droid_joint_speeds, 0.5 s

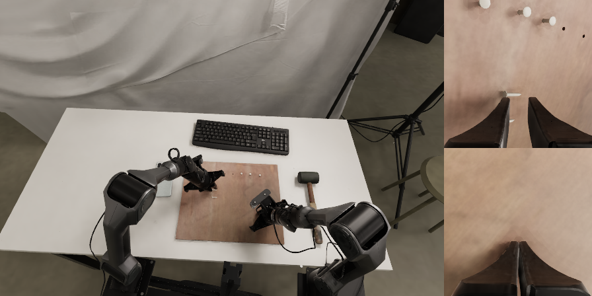R joints 44 97 -23 -10 -6 6, 227 -126 21, 35 29 -89, 65 -76 1, 0. L joints -20 111 -59 -44 33 -5, 317 64 44, 10 -42 -90, 24 -87 43, 16. Camera -104 15 946, 56 2 -83, 5 -100 1

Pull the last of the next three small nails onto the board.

[-0.01, 0.00, 0.01, -0.03, -0.02, 0.02, 1.00, -0.22, -0.10, 0.22, 0.05, -0.72, 0.23, 0.84]
